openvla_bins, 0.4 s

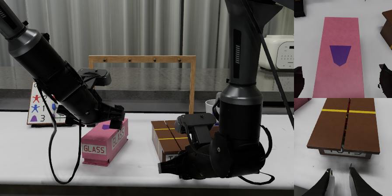R 83 149 601, -23 30 92, 96 -5 26, 18. L -114 62 673, 18 43 88, 97 6 -23, 88. Camera 323, 0 -97 -25

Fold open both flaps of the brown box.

128 128 128 128 128 128 46 128 128 128 128 128 128 225
